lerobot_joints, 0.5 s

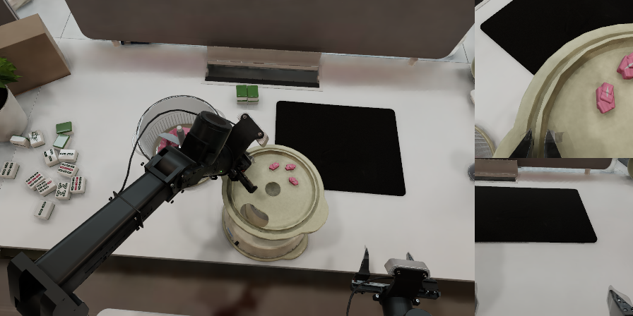R joints 1 1 0 -14 3 -2, 238 -311 117, 96 -5 -27, -3 -100 5, 88. L joints -32 102 91 -35 10 13, 405 18 215, 46 -52 -72, -75 -66 0, 7. Camera 62 18 901, 44 3 -90, 8 -100 1
{"right_j1.pos": 0.7, "right_j2.pos": 1.4, "right_j3.pos": 0.4, "right_j4.pos": -14.0, "right_j5.pos": 3.2, "right_j6.pos": -1.6, "right_grip.pos": 100, "left_j1.pos": -32.3, "left_j2.pos": 101.6, "left_j3.pos": 90.9, "left_j4.pos": -34.7, "left_j5.pos": 10.1, "left_j6.pos": 13.2, "left_grip.pos": 8}

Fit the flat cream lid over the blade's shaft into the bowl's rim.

{"right_j1.pos": 0.7, "right_j2.pos": 1.4, "right_j3.pos": 0.4, "right_j4.pos": -14.0, "right_j5.pos": 3.2, "right_j6.pos": -1.6, "right_grip.pos": 100, "left_j1.pos": -32.2, "left_j2.pos": 101.3, "left_j3.pos": 91.0, "left_j4.pos": -34.4, "left_j5.pos": 10.5, "left_j6.pos": 13.1, "left_grip.pos": 0}
